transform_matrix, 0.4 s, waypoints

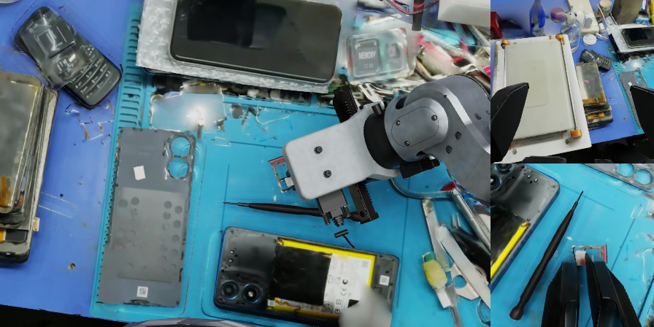R 214 -63 22, -24 61 -76, 93 36 -1, 7. L 150 288 272, 77 -27 -58, -32 -95 2, 82. Camera 147 -5 860, 9 -1 -100, 2 -100 1
right matrix: -0.266 0.933 -0.240 0.214 0.709 0.359 0.607 -0.063 0.653 -0.009 -0.758 0.022; gripper: 0.007
left matrix: 0.554 -0.320 0.769 0.150 -0.173 -0.947 -0.270 0.288 0.815 0.017 -0.580 0.272; gripper: 0.082

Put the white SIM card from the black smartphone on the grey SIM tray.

right matrix: -0.274 0.931 -0.240 0.211 0.708 0.364 0.606 -0.059 0.651 -0.003 -0.759 0.016; gripper: 0.003
